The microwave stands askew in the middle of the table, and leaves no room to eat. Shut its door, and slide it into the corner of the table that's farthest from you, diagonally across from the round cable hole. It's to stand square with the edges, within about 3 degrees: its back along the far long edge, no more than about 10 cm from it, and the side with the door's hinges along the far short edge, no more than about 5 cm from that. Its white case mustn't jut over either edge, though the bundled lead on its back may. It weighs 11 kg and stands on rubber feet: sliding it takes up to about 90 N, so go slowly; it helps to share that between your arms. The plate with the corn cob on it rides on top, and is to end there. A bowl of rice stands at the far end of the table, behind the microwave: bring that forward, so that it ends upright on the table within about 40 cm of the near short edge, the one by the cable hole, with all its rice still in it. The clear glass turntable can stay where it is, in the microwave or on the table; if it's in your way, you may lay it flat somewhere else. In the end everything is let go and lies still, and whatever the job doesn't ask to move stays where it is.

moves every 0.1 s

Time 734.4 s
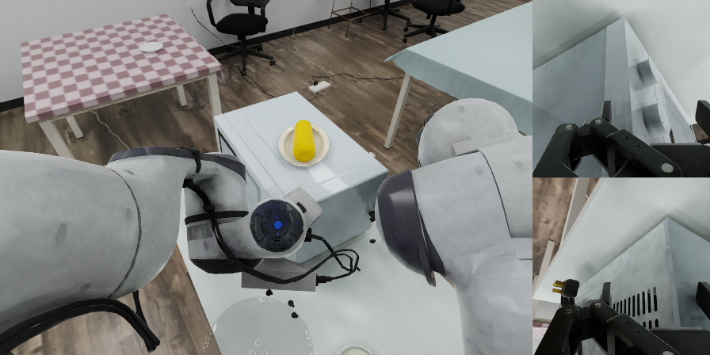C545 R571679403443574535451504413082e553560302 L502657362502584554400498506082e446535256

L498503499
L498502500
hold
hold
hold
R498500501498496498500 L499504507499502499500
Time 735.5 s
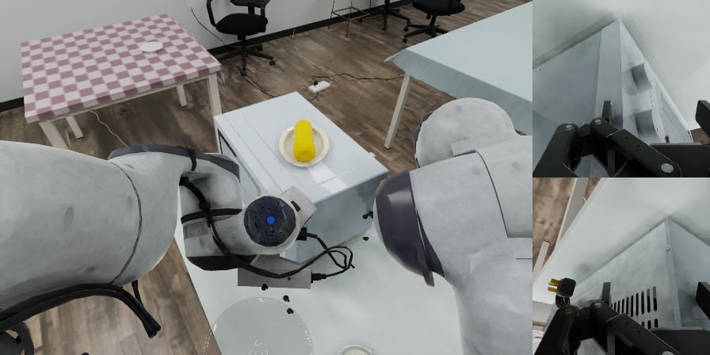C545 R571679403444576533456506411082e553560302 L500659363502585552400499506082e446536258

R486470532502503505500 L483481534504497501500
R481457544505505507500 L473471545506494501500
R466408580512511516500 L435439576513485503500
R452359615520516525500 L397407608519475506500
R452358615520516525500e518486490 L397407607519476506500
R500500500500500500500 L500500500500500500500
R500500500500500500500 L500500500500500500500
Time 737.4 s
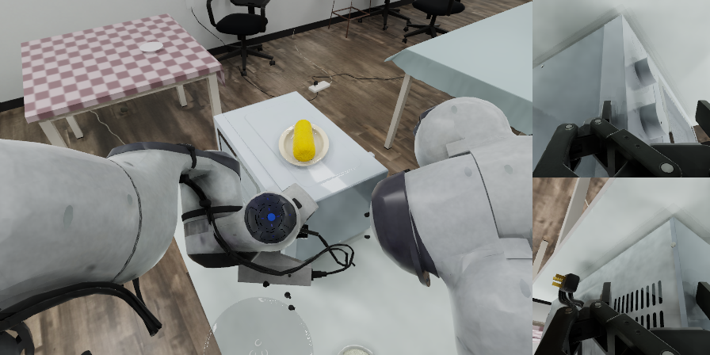C545 R572677405444577532458507409082e552561303 L501657365502585553400498507082e446536258

R488472529501503505500 L481482533503495500500
R484460541503505507500 L471473544505493500500
R467417575510511515500 L434441575512483502500
R451374610518517523500 L396408606518474504500
R452373610518517523500e519488493 L397408606518474504500
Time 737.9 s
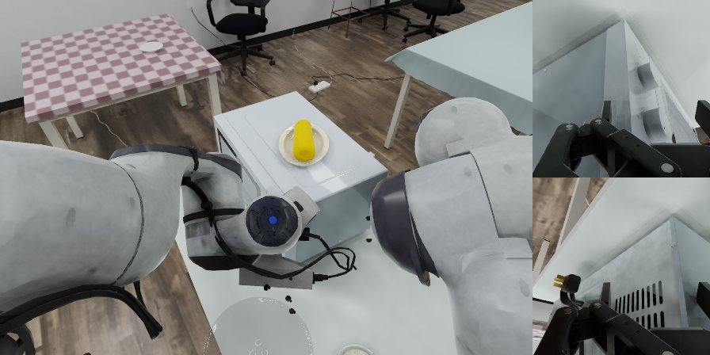C545 R572677405444575534455507411082e553561303 L501658363502585553400498507082e446536258

R500500500500500500500 L500500500500500500500
R500500500500500500500 L500500500500500500500
R498505499 L505502496
R498504499 L504502496
R497502499 L504502496
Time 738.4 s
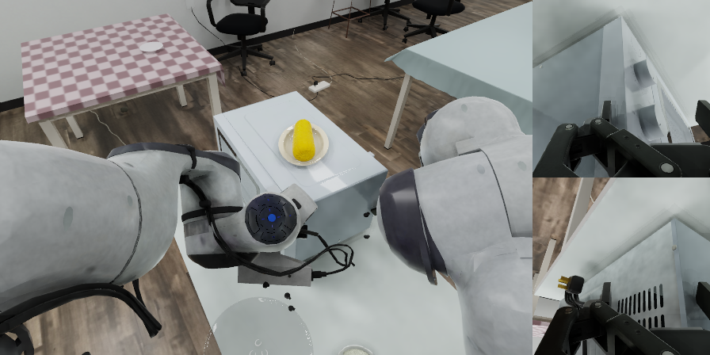C545 R573678405444575536453507412082e554560302 L500658365502585553400498506082e446536258

R497500499e494503501 L503502496
R498500499e493503501 L503502496
R497500499 L503502496
R497500499 L503502497
R497500499 L502502497
R497500499 L501502498
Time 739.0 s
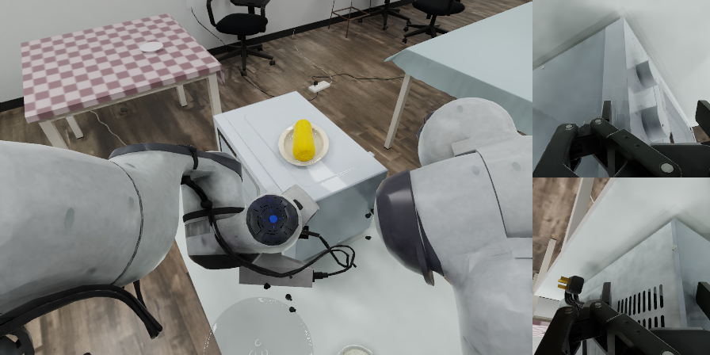C545 R573678405444575536453507412082e553560302 L501658364502585553400498506082e446536258

R497500499 L500502498
R498500499 L500502499
R498500499
R498500499
hold
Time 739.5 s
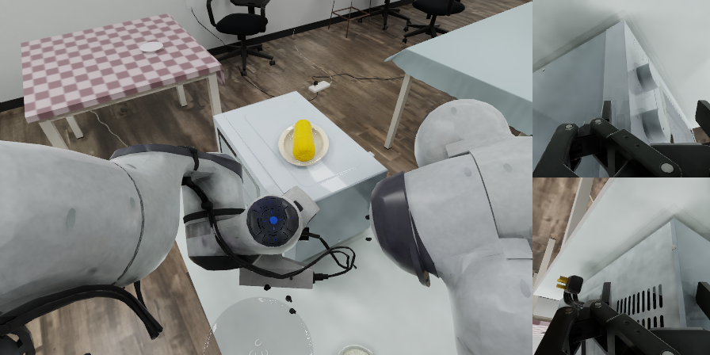C545 R572678405444575536453507412082e552561303 L501658364502585553400498506082e446536258

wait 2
R496496505498498500500 L496498509500501500500
R493493510497496499500 L493497517500502499500
R491489514497496499500 L491494521500501499500
R489484518498498500500 L490492523501501499500
R500500500500500500500 L500500500500500500500
R500500500500500500500
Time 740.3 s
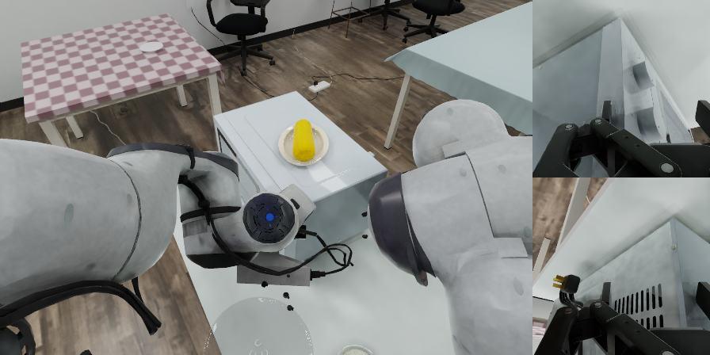C545 R572678405443575533456507410082e552561303 L500658365502585553400499506082e446536259

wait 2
R495493509499499500500 L493494510
R490486519498498500500 L487489519501500499500
R484474531500500502500 L479480530503498500500
R479461542502502504500 L470471541505495500500
R461416576510509514500 L437439572512485502500
R443370611517515523500 L403407604518476503500
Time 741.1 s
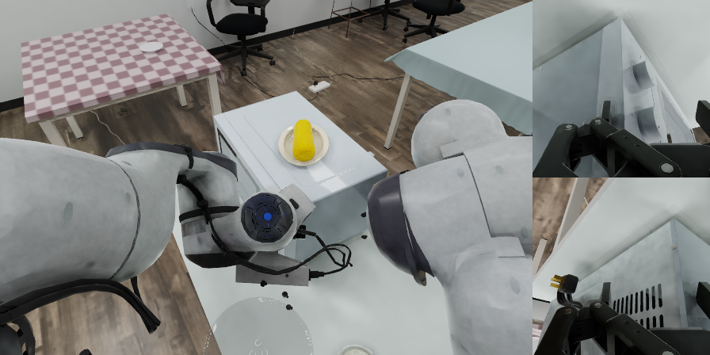C545 R572678405443576532458507410082e552562303 L500659364503585552400499507083e446536259

R444369611517515523500e517487492 L403407604518476503500
R500500500500500500500 L500500500500500500500
R500500500 L500500500500500500500
R495488517 L503501497
R501493511 L502501498
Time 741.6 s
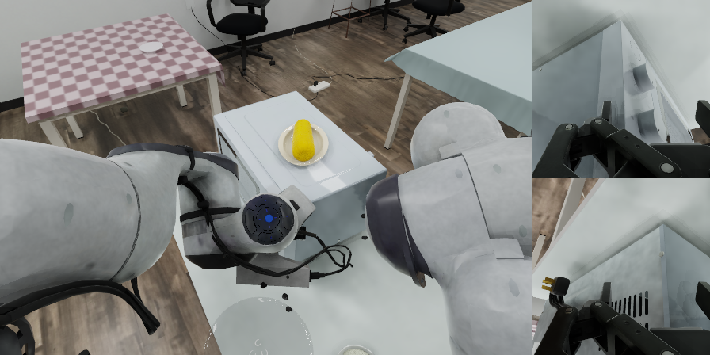C545 R570680402442574533459508409081e551562303 L500659364502585552400499506082e446536259

R508499504
R511500502498503499500
R512500502498503499500
R512500502498503499500
R512500502499503499500
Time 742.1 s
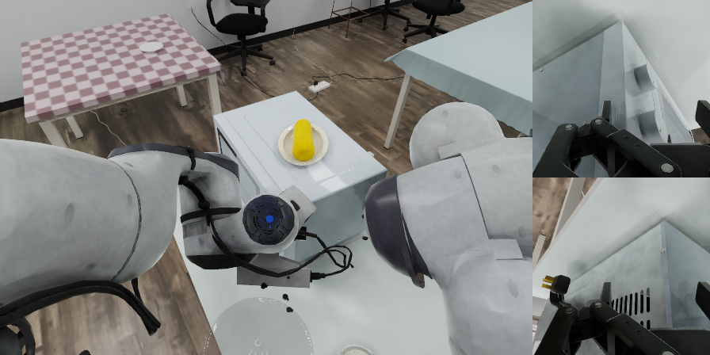C545 R571680402442574533458507410081e551562303 L500659364502585552400499506082e446536259

R510501502
R507501501
R503501501 L498500501
L498500501
hold
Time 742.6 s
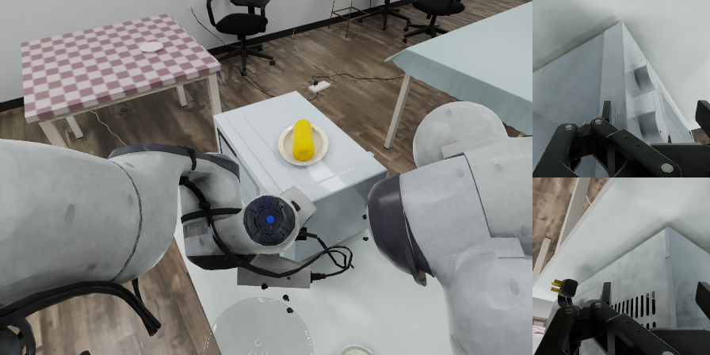C545 R573679403443575534456507410081e552562303 L500659364502585552400498506082e446536259

hold
R495495503497497498500 L501500504499502499500
R492488507494495496500 L503500509499504499500
R490485512495496497500 L500497513500503499500
R489484515498497499500 L498494517
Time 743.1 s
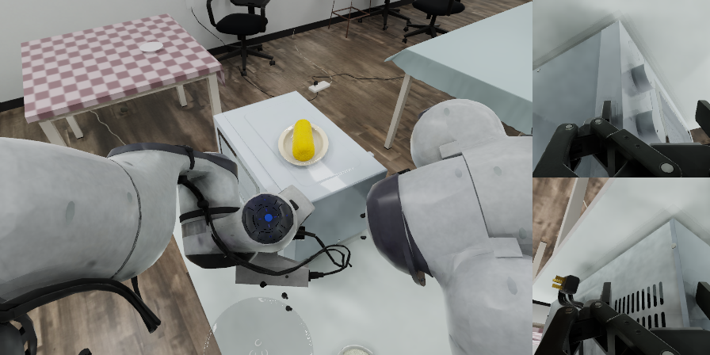C545 R572677405444578530459505409082e551562303 L499659365502585552400498506082e446536259

R489487513500499501500 L496491520501501499500
R488484517502501503500 L493487523502499499500
R483473528504503505500 L484478534504496499500
R478462540506505507500 L474469545506494500500
R461423574513510514500 L438437577513485502500
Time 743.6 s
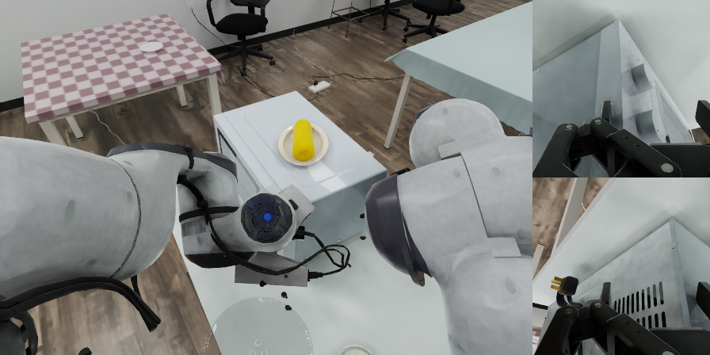C545 R572677405445578529459505409082e551562304 L499659365502585552400498507083e446536259

R443383607520515522500 L402404609519476503500
R444382607520515522500e512489494 L403404608519476503500
R500500500500500500500 L500500500500500500500
R500500500500500500500 L500500500500500500500
R498505497 L494492512
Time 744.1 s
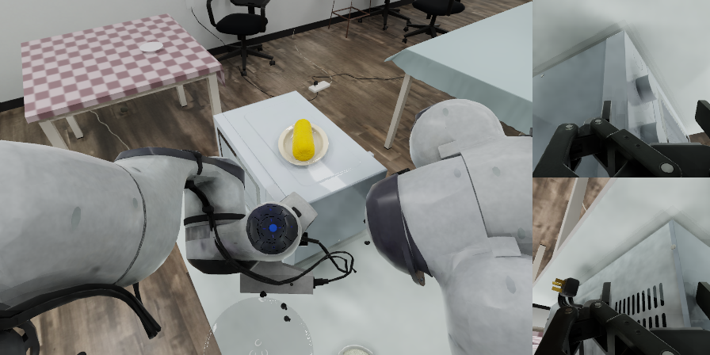C545 R572678406445578529458504409082e551562304 L500661362501585552400500503082e446536259

R498505497 L495493511
R498505498 L498494507
R498503498 L500495506
R498500499 L500495505
R498499500 L500495505
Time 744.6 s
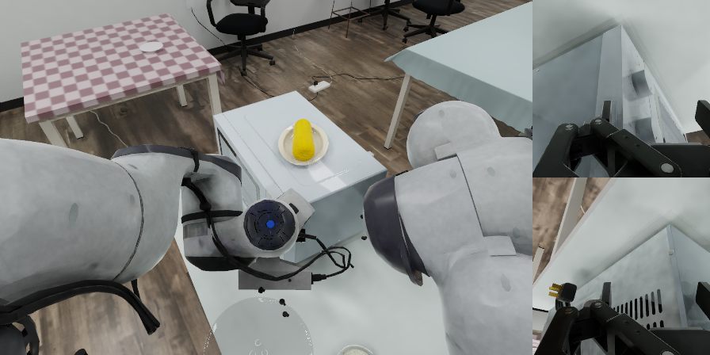C545 R572679405445579528458503409082e551563304 L499660363501585553400500502082e446536259

R498498500 L500496504
R498498500 L501497503
R498498500 L502499501
R498499500 L502499500
R499499499
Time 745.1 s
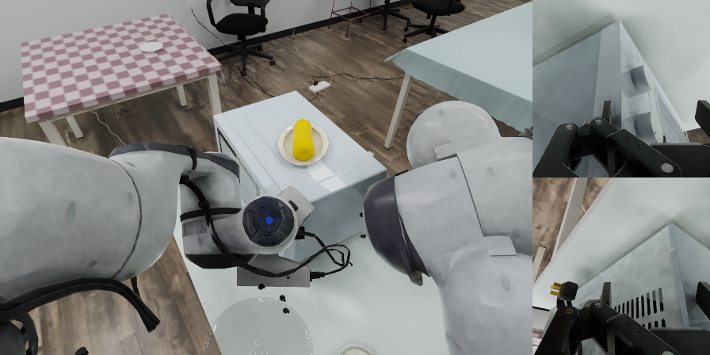C545 R572679405445578529457504410082e551563304 L499659364501585553400499503082e446536259

R499499498
R499499498
R493492508500498501500 L495494509501502500500
R488484517499496501500 L489488519501503500500
R482472529502498503500 L481478531504500500500
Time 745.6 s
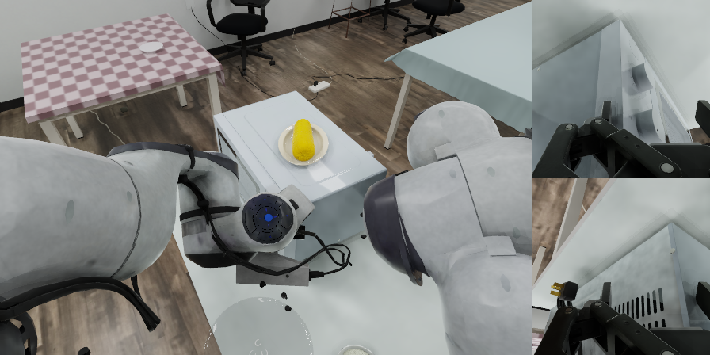C545 R572679405445578529458504409082e551563304 L499659365502585552400498507082e446536259

R476460541504500505500 L473468542506495499500
R457413576512507515500 L442432575514485500500
R438366610519513524500 L410395609522476501500
R438366610519513524500e518486492 L411395609522476501500
R500500500500500500500 L500500500500500500500
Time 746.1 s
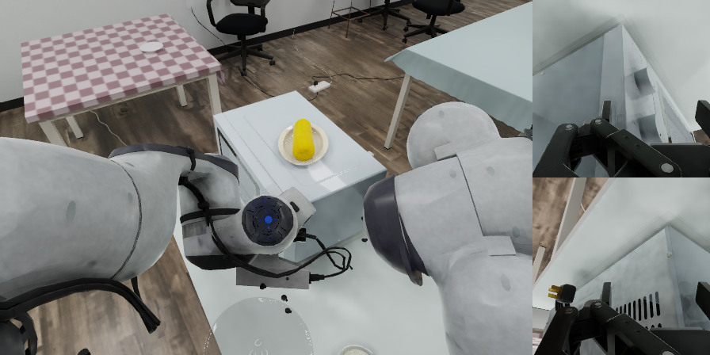C545 R572680405444578530457504410082e551563304 L499659364502585552400498507082e446536260

R500500500500500500500 L500500500
R500507495 L504504494
R499505495 L504504495
R499501496 L503504495
R500498498e495502500 L502504495
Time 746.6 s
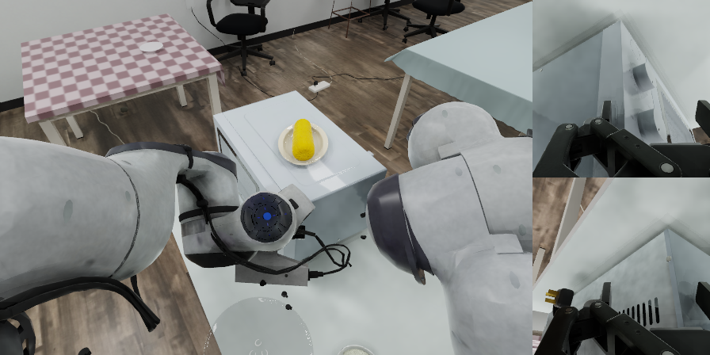C545 R571682405445578529456503410082e552563305 L499659365502585552400498507082e446536259

R501496499e495502500 L502504496
R501496499 L502504496
R500498498 L501504496
R499500498 L500504497
R498501499 L498503498
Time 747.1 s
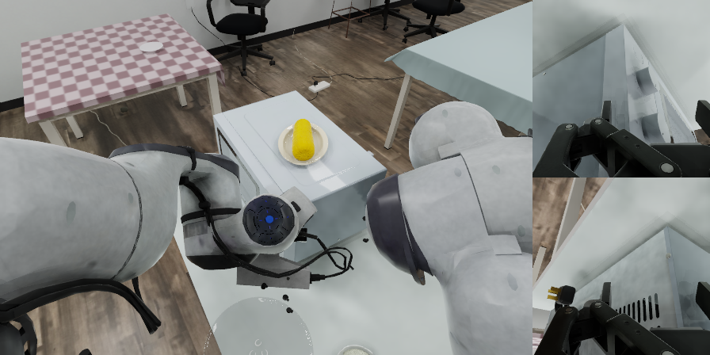C545 R571681404444577530456503410082e552563304 L500660364503585552400498508082e446536260

R499502500 L498501500
R500502500 L498500501
R501503501 L499499501
R502503501
R502503501
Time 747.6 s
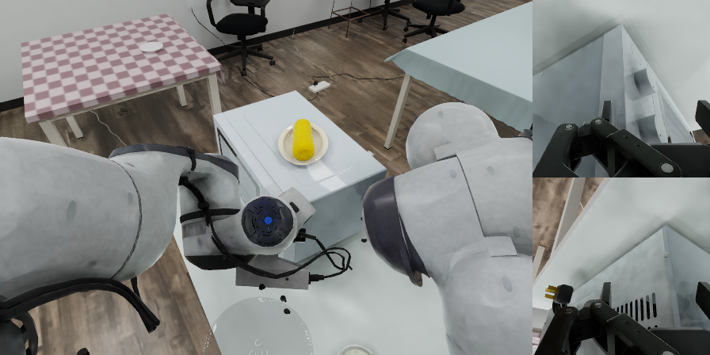C545 R571681404444577530457503410082e551563304 L500660364502585552400498507082e446536260

R500499504498497498500 L501498506499501499500
R499494507496494497500 L502496512499502499500
R497490512497495497500 L498494517
R497488514498497498500 L495492520500500499500
R496488516 L492491521501499500500
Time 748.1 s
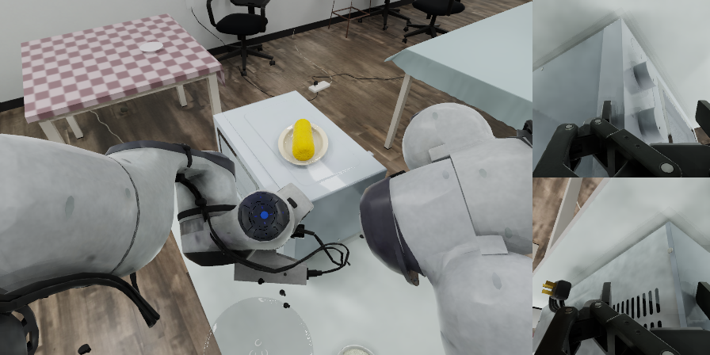C545 R570680405443578527461503408082e550564305 L499659366504585552400499508082e446536260

R495484520499502500500 L490489522501498500500
R490471532502504502500 L481480533503495501500
R485459545504507504500 L471471544505492501500
R469414580512513513500 L436438576512483503500
R452368615519519521500 L400406608518474504500
R453368615519519521500e520484491 L400406608518474504500
R500500500500500500500 L500500500500500500500
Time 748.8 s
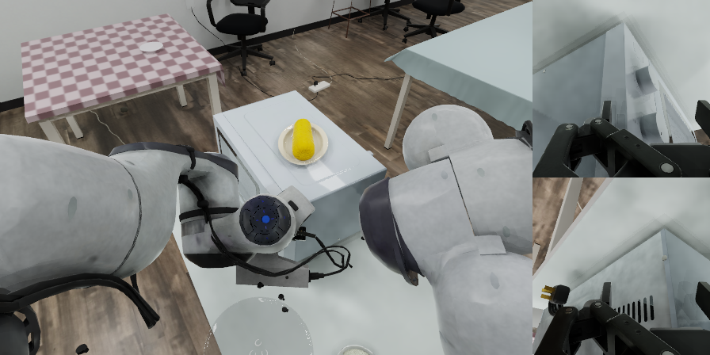C545 R571680405443577529460504409082e550564305 L500659365504585553400500507082e446536260

R500500500 L500500500
R501511492 L504502496
R501511493 L503502496
R499508494 L502501498
R499504497
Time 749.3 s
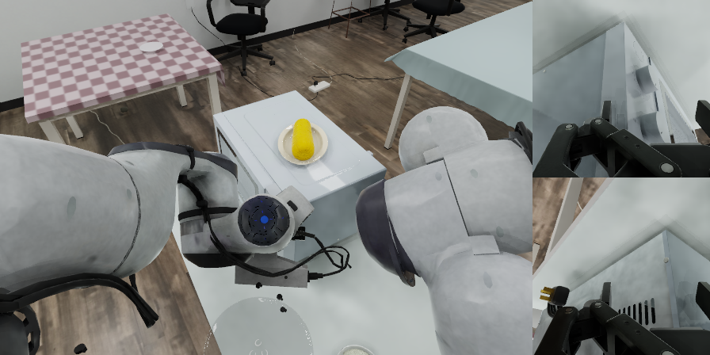C545 R571682404443577528460504408082e549565306 L500659365504585553400500508082e446536260

R499500498
hold
R500499499
R500499499
R497489507498500500500 L498497508
R493480516497499499500 L495493517
R491476520 L492490521500499500500
R491476520498501500500 L490488524501498501500
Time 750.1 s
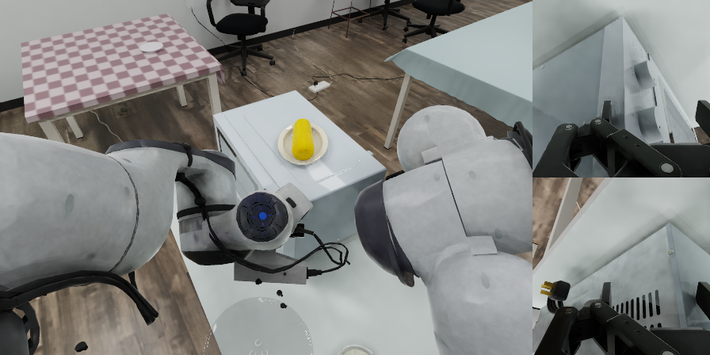C545 R570680406444578526462504407082e549565306 L499659366504585553400500508082e446536260

R487467531501504503500 L482481531502496501500
R482455544504507507500 L473472542504493501500
R466405580512513515500 L438439574511484503500
R450356616520519524500 L403406606518474504500
R500500500500500500500 L500500500500500500500
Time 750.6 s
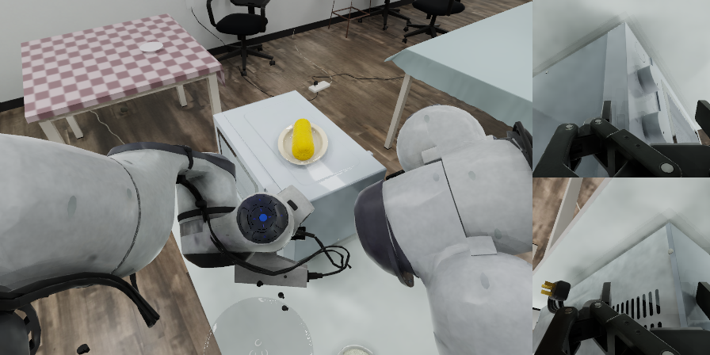C545 R570680406444578526462504408082e549565306 L501660364505585552400500510082e446536260

L500500500500500500500
R501504497 L496495507
R501504497 L497496506
R501504497 L498496506
R501503498 L498496505
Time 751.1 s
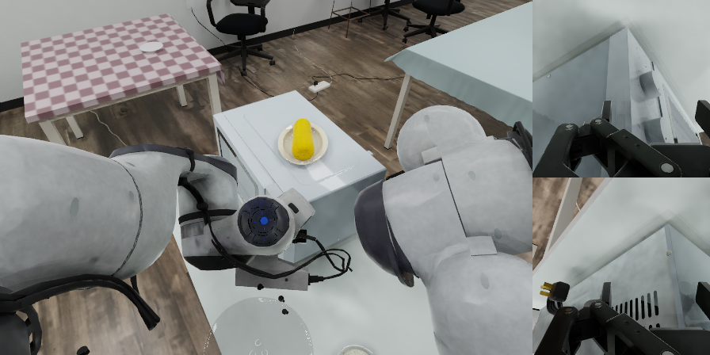C545 R570680405444578526462504408082e549565305 L501660363505586551400500510082e446536260

R500502499 L498496506
L498496506
L498496505
L498497504
L499498502
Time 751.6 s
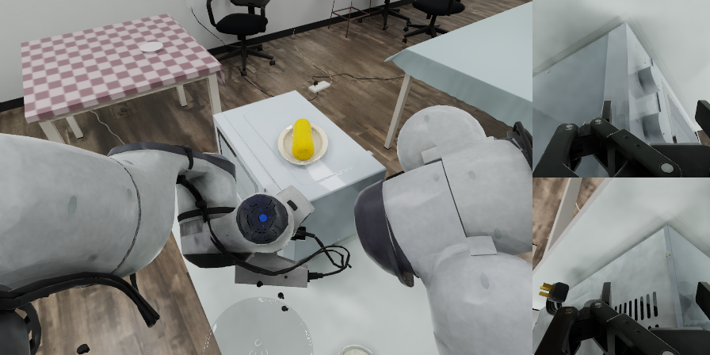C545 R570681405444578526462504408082e549565306 L500660365505585552400501509082e446536260

hold
hold
hold
hold
hold
R499494507499500499500 L496497508
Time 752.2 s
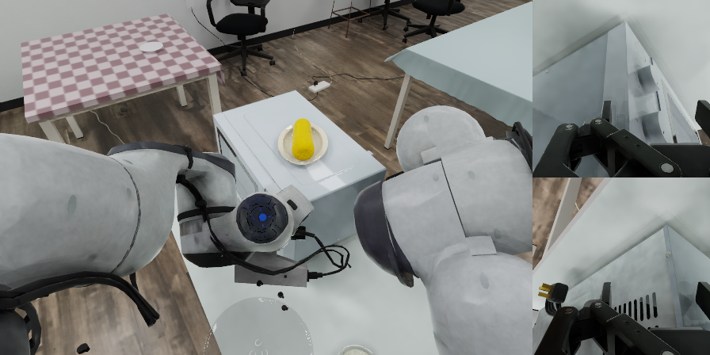C545 R570681405444578526462504408082e549565306 L500659365505585552400500509082e446536261

R496487514498500499500 L493493517500500502500
R494483518498501500500 L491490520501499501500
R493481520499502501500 L490490519501497501500
R488469532502505504500 L482482529503493500500
R483456545505507506500 L472472541505490500500
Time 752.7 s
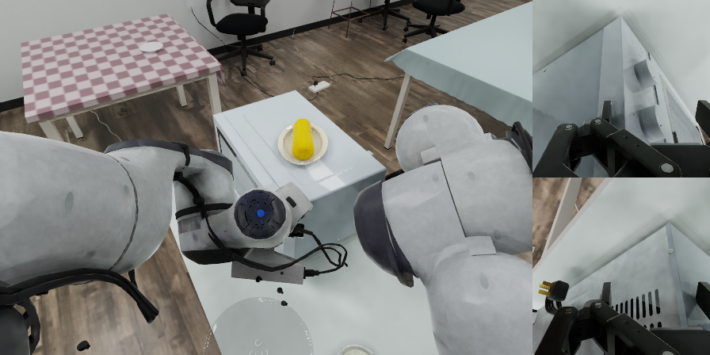C545 R570680406444579525464504407082e549565305 L499658367505585553401499512083e445536261

R467408581512513515500 L437439573512481502500
R452360617520520524500 L402406604518472503500
R452360617520520524500e522482491 L403407604518472503500
R500500500500500500500 L500500500500500500500
R500500500500500500500 L500500500
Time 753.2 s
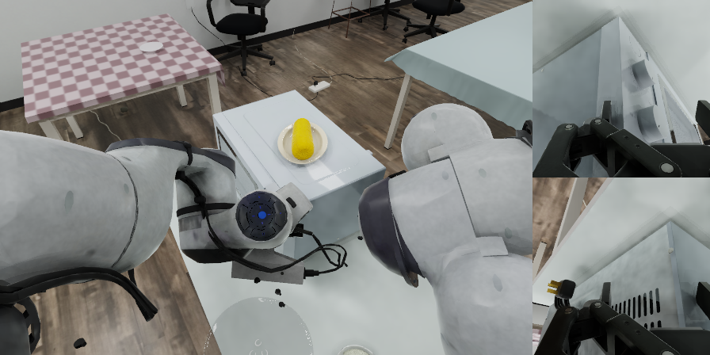C545 R570680406444577530458505409082e550564305 L499658367504584554401498511082e445536261

R498505499 L503501497
R498504499 L503501497
L503501497
Re494504501 L503501497
R501497501e494504501 L503501497
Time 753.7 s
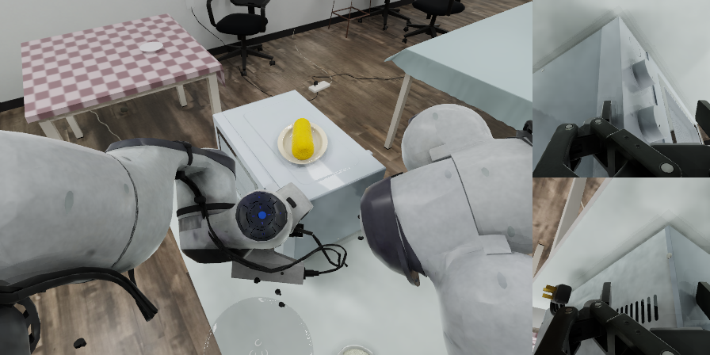C545 R570682406444578529459505409082e550564305 L499658367504584554401498511082e445536261

R501497501 L502501497
R500497501 L502502498
R498498502 L501502498
R498500501 L500502498
R498501501 L500502498
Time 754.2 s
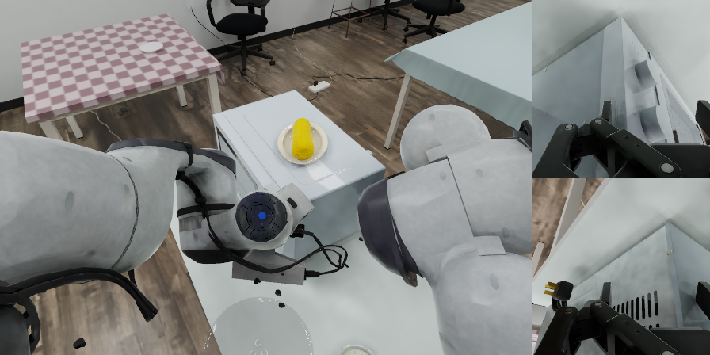C545 R570681406443577530458505409082e550564305 L500658366505584553401498512082e445536261

L500502499
hold
hold
hold
hold
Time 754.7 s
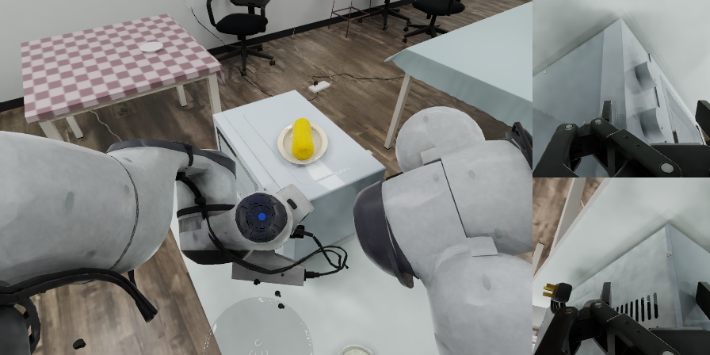C545 R570681406444577530458505409082e549565305 L500659366505584553401498512082e445536261

hold
hold
hold
R497496506498498499500 L498498507500498500500
R494492511497496499500 L496496514499496499500
R493488516497497499500 L492493518500495500500
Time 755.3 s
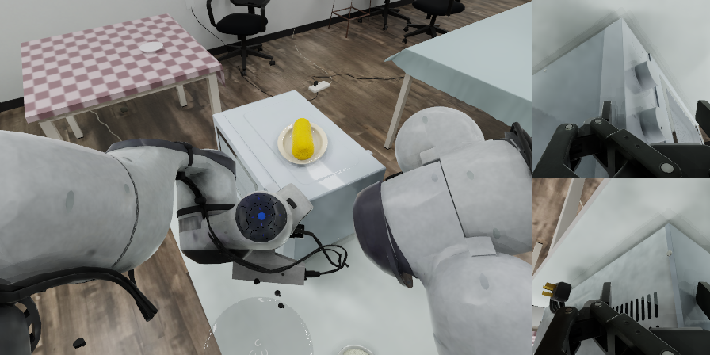C545 R569681406444578528460505408082e549565305 L500658367505584553401499511082e445536261

R492484520499499500500 L490490521500495500500
R487471533502503503500 L481483530502493501500
R483457545504507506500 L471473541504490502500
R468408581512513515500 L435440573511482504500
R453358618520519523500 L398407605518473505500
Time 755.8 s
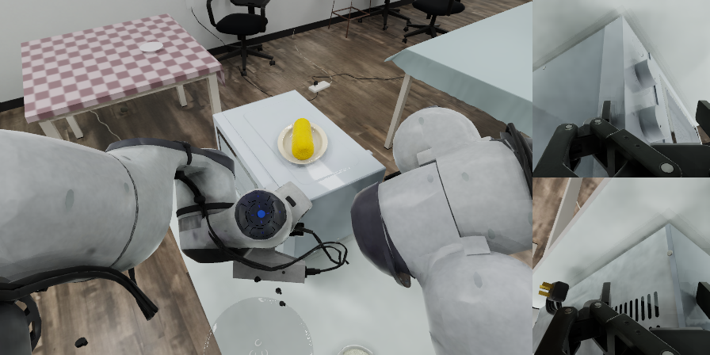C545 R569681406443578528461504408082e548566306 L500658367505585553400500509083e445536261

R454357618520519523500e525480490 L399408605518473506500
R500500500500500500500 L500500500500500500500
R500500500500500500500 L500500500500500500500
R498505499
R498504499
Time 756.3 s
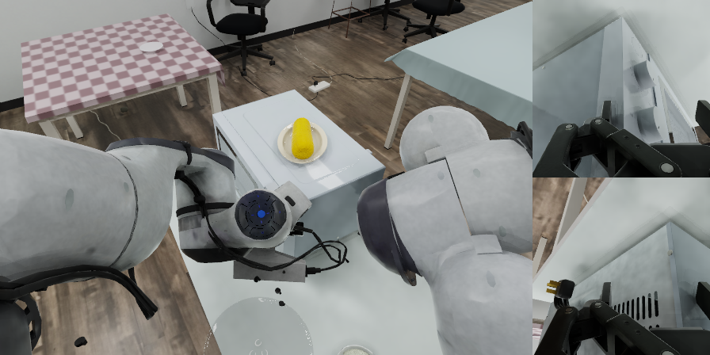C545 R570681407442575532457505410082e550565306 L499658367504585553400500508082e445536261

R498502499
Re493502499
Re493502499
hold
hold
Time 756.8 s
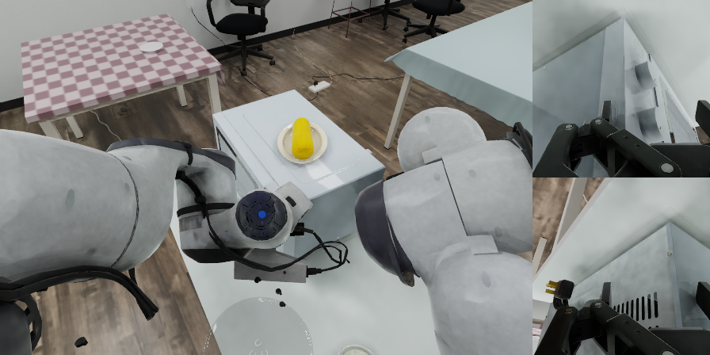C545 R570681407442575532457506410082e549565306 L500659367505585553400500508082e445536261

hold
hold
hold
hold
hold
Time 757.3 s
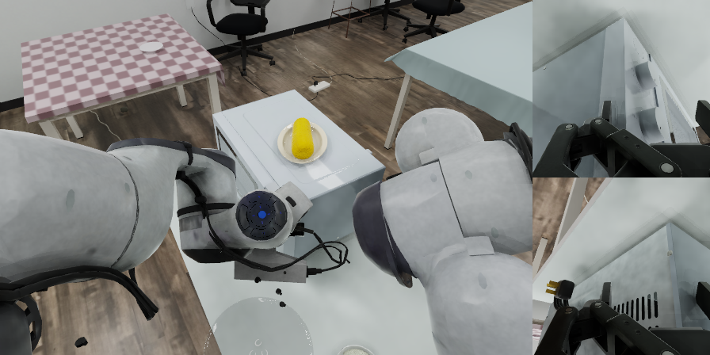C545 R570681407443575532457506410082e548566306 L500659367505585553400500508082e445536261

R499501499
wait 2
R503492497497497498500 L502501499499501501500
R506483495494495497500 L505502498498502501500
R502480504495496497500 L500499506499501501500
R499479513496498498500 L494496515499500501500
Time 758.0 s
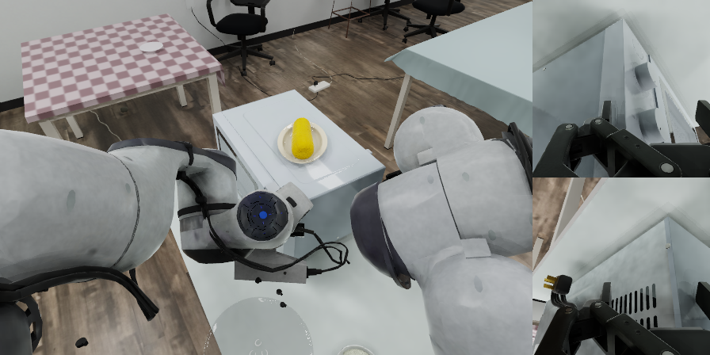C545 R569678407442576530460505409082e548565305 L499659367504585553400500508082e445536261

R497482516498500499500 L491492519500499501500
R495481519499502501500 L490490522501498501500
R489471531502504503500 L480481532503495501500
R484460542504506505500 L470472544505492501500
R466421575510511513500e516488496 L433439575512483503500
R449382608517517520500e520486495 L396406607518474505500
R449381608517517520500 L397406607518474505500
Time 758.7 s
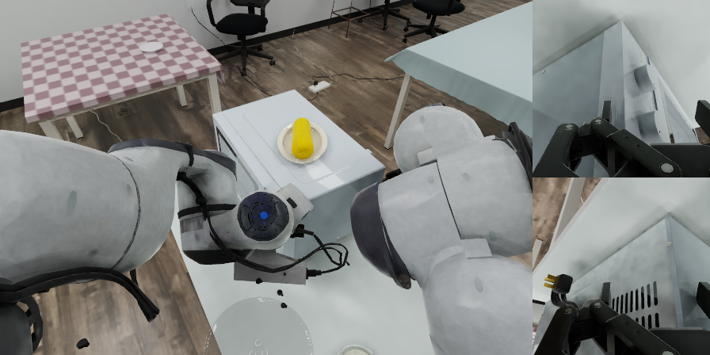C545 R569678407443576530459505409082e548565305 L499659366503585553400499508082e446536261

R500500500500500500500 L500500500500500500500
R500500500500500500500 L500500500500500500500
R497502503 L505501497
R493494513 L504501497
R496496510 L503501498
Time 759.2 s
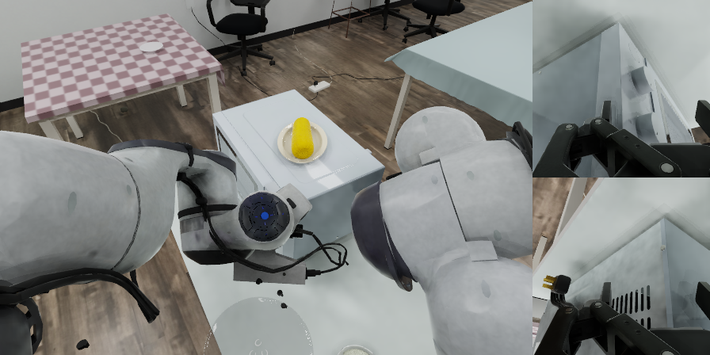C545 R568679406443575532458507410081e547564304 L498660366502585553400498507082e446536261

R501500506
R503501504
R504501503
R504500503
R504500503
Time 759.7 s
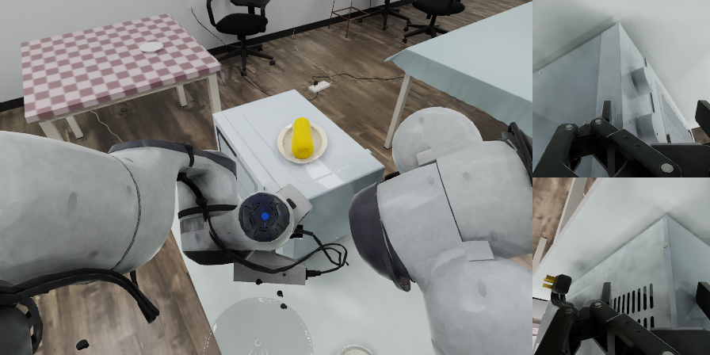C545 R568679406443575532457506410082e547565304 L498660366502585553400498507082e446536261

R504500502
R503499502
R503499501
hold
hold
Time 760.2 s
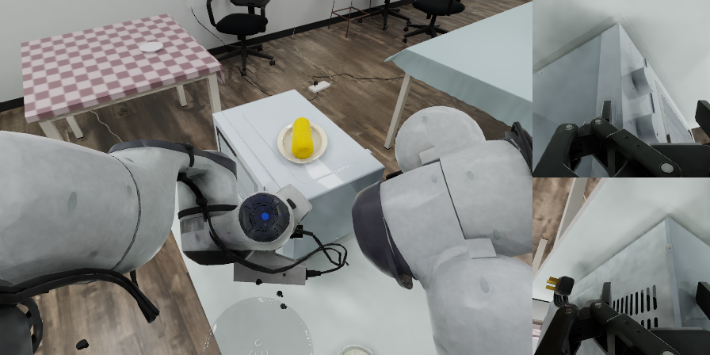C545 R569679407443576532457506410082e548565305 L498660366502585553400498507082e446536261

hold
R496496505498498499500 L501495509
R494493510497497498500 L499491518500501498500
R492489514498498499500 L496488523501500499500
R491484519501500501500 L493487524
